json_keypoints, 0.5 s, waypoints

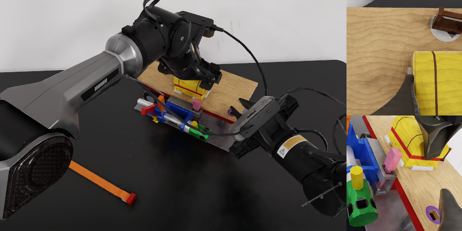R 378 -102 130, 87 42 -25, 48 -76 44, 16. L 478 -17 121, 44 -25 -86, -50 -86 -1, 72. Camera 14 19 567, 62 2 -78, -1 -100 -3
{"right": {"points": [273.5, -152.5, 159.6, 369.7, -88.8, 122.1, 387.3, -116.2, 138.0]}, "left": {"points": [425.8, 13.3, 225.0, 455.0, -56.1, 120.9, 501.3, 23.1, 121.5]}}

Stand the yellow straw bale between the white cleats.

{"right": {"points": [273.6, -152.5, 159.6, 369.9, -88.8, 122.3, 387.4, -116.1, 138.2]}, "left": {"points": [426.0, 13.3, 224.4, 450.8, -62.2, 120.1, 504.1, 29.2, 120.3]}}
